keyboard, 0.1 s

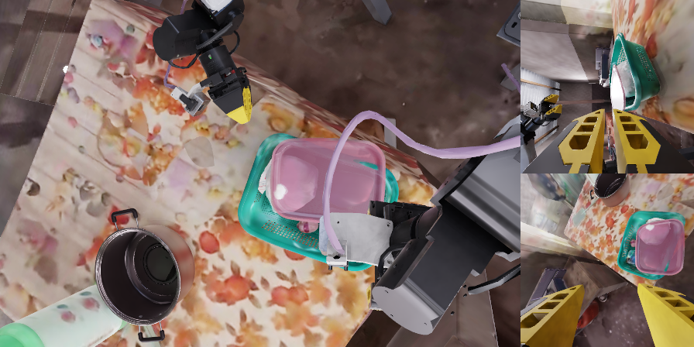R -73 568 -173, -54 72 -44, -10 47 88, 69. L -351 779 14, 40 15 -90, -14 98 10, 10. Camera 696, -37 92 -11, 93 38 0

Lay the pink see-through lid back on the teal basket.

L> r1
